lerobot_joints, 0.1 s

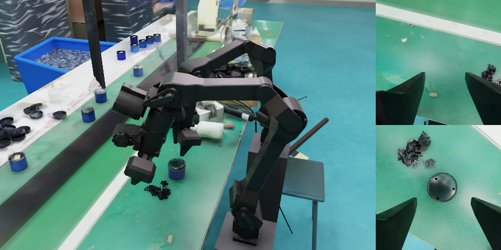R joints 49 105 88 -63 3 12, 255 52 114, 15 9 -98, 60 -80 1, 68. L joints 16 72 70 -65 0 0, 267 305 192, 37 11 -92, 27 -96 -1, 51. Camera -70 880 705, 29 -81 -50, -94 -33 -1
{"right_j1.pos": 49.0, "right_j2.pos": 105.3, "right_j3.pos": 88.2, "right_j4.pos": -63.4, "right_j5.pos": 2.8, "right_j6.pos": 11.9, "right_grip.pos": 79, "left_j1.pos": 15.6, "left_j2.pos": 72.0, "left_j3.pos": 70.2, "left_j4.pos": -65.4, "left_j5.pos": -0.4, "left_j6.pos": 0.4, "left_grip.pos": 59}

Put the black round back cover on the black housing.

{"right_j1.pos": 49.1, "right_j2.pos": 104.6, "right_j3.pos": 90.2, "right_j4.pos": -66.0, "right_j5.pos": 2.9, "right_j6.pos": 12.2, "right_grip.pos": 80, "left_j1.pos": 15.6, "left_j2.pos": 72.0, "left_j3.pos": 70.2, "left_j4.pos": -65.4, "left_j5.pos": -0.4, "left_j6.pos": 0.4, "left_grip.pos": 60}
